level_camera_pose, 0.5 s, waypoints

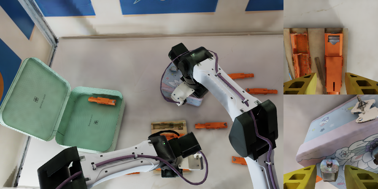R 144 767 409, 24 96 17, -63 2 78, 31. L 40 809 131, 20 98 0, 1 0 -100, 32. Camera 856, -8 89 46, 100 10 0
R536692352524596517437502578031 L510702283520598500501500400032

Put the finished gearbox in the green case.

R536691352523596518437500577031 L509704282518598500501499400033
